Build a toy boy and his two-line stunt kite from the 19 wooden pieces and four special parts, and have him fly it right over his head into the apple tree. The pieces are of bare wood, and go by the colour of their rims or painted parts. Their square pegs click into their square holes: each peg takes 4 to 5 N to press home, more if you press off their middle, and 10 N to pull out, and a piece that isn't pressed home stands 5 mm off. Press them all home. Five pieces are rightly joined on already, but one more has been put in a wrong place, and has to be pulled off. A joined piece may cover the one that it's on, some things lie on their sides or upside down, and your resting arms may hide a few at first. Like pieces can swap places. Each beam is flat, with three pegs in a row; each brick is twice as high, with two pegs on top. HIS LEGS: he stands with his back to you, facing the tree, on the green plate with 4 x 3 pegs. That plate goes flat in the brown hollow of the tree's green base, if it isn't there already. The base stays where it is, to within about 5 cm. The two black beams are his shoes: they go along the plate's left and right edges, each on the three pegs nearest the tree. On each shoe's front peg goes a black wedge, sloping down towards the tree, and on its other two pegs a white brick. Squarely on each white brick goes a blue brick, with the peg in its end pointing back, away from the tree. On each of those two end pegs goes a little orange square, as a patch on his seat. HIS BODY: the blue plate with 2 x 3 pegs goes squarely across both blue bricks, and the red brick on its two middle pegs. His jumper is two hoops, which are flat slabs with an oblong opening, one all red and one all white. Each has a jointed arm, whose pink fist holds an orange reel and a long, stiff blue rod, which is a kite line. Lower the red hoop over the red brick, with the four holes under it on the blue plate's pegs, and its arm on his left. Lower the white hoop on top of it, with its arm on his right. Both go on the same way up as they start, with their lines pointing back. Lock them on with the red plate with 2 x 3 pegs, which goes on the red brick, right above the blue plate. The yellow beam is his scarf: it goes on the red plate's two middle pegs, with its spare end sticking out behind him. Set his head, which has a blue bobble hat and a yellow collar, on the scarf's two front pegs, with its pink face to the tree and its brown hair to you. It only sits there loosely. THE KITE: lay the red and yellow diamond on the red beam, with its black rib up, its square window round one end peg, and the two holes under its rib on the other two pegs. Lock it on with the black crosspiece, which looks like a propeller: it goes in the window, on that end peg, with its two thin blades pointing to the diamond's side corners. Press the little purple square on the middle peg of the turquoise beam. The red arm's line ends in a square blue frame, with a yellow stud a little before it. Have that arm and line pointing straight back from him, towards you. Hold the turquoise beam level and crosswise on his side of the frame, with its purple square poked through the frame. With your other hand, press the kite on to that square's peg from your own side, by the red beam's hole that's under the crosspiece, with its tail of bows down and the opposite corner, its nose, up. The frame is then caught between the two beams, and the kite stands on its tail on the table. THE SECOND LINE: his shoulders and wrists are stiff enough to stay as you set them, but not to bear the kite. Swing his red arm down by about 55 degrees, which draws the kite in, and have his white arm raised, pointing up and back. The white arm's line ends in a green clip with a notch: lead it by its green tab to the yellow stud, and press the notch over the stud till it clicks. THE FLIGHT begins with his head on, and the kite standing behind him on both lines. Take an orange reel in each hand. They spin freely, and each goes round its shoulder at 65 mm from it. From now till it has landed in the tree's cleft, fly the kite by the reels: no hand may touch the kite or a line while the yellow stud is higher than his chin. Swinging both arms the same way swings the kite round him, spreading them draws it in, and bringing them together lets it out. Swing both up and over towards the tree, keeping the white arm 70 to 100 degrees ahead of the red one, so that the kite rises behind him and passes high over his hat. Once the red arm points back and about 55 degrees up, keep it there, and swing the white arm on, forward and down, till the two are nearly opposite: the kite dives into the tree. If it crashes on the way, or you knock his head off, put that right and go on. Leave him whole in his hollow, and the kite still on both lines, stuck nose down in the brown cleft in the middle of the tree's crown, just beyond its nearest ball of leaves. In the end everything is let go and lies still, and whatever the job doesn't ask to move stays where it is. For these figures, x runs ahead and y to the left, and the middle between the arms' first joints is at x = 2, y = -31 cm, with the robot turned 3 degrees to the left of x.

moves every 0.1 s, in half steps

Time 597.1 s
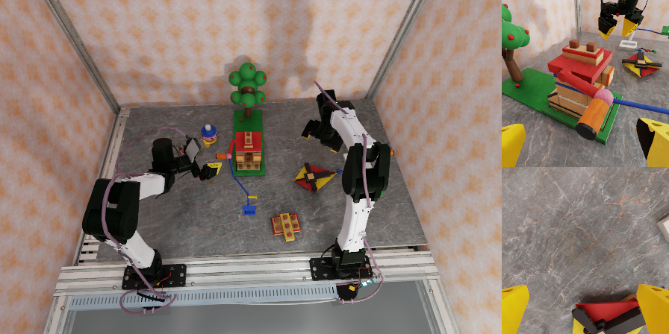C559 R565718407507597522586505449092 L466706387585525547548500413092

R584516493504558470500
R585514491504558469500
R586512489507558468500
R587512487507558468500
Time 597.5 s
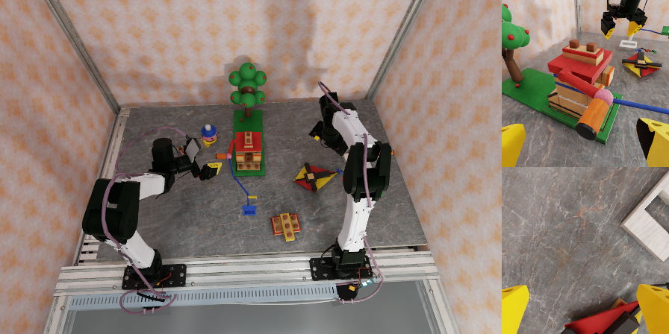C559 R574720406521596519571498430092 L466706387585525547548500413092

R586510485510558467500
R585506486511556465500
R586504485512556463500
R584500484513556464500
